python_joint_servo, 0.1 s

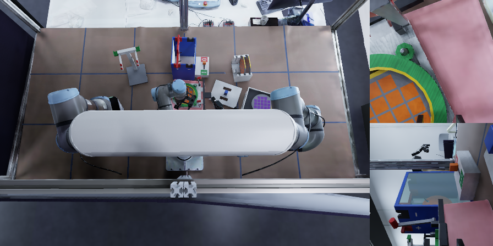R joints 0 -87 108 -157 -32 267, 349 -204 112, 84 55 0, 0 0 -100, 36. L joints -21 -136 -104 -74 -105 42, 315 21 142, -1 0 -100, -90 44 0, 42. Camera -141 -15 1607, 21 1 -98, -1 -100 -1
right.servo_j([-0.006, -1.510, 1.892, -2.732, -0.563, 4.667])
right.gripper.move(0.036)
left.servo_j([-0.364, -2.370, -1.822, -1.300, -1.828, 0.728])
left.gripper.move(0.042)

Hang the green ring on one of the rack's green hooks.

right.gripper.move(0.035)
left.servo_j([-0.360, -2.367, -1.812, -1.310, -1.824, 0.723])
